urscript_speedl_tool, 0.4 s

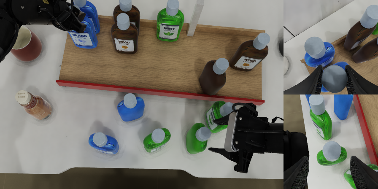R 171 670 95, -62 77 14, 24 2 97, 58. L -162 639 391, 34 82 46, 80 0 -60, 31. Camera 864, 0 96 28, 100 0 0

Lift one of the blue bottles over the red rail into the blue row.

speedl(in_tool([-0.002, 0.002, 0.077, 0.03, 0.01, -0.05]), a=5) # right
rq_move(124) # right
speedl(in_tool([-0.011, -0.008, 0.020, 0.01, 0.01, 0.01]), a=5) # left
rq_move(211) # left
